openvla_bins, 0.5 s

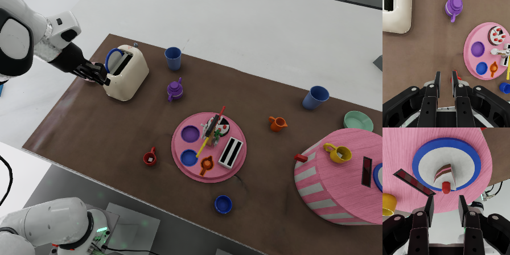R 667 127 596, -41 61 67, 52 76 -38, 36. L -271 -143 639, 32 27 91, 91 16 -37, 20. Camera 859, -1 -43 -90

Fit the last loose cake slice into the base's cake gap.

128 128 128 128 128 128 105 128 128 128 128 128 128 59
